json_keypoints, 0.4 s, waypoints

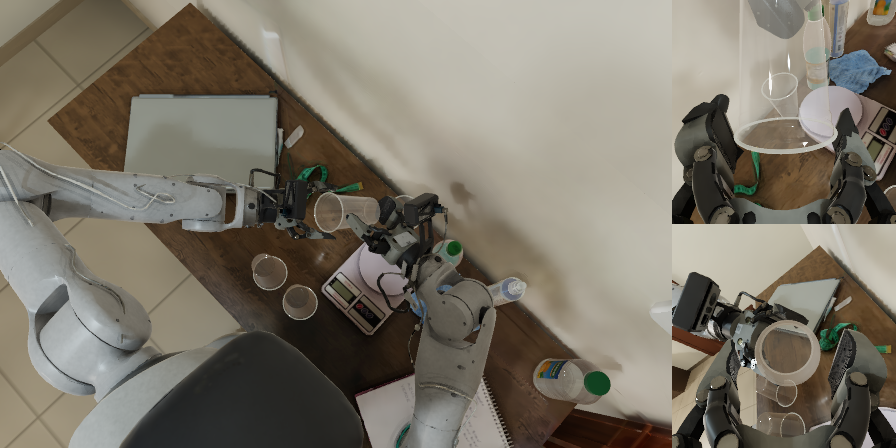R 433 138 295, 8 98 -15, 80 -15 -57, 84. L 401 188 228, 68 -69 -23, -73 -65 -22, 84. Camera 212 -5 1251, 17 17 -97, 70 -71 0
{"right": {"points": [424.3, 19.9, 313.7, 391.8, 146.0, 324.9, 475.2, 130.2, 265.4]}, "left": {"points": [318.9, 271.2, 255.0, 363.0, 154.4, 216.4, 438.7, 221.5, 238.7]}}

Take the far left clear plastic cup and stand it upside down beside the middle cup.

{"right": {"points": [423.2, 23.0, 311.6, 407.9, 145.7, 309.5, 455.8, 136.6, 275.3]}, "left": {"points": [318.9, 271.1, 255.2, 368.7, 159.4, 218.1, 433.1, 216.6, 237.1]}}
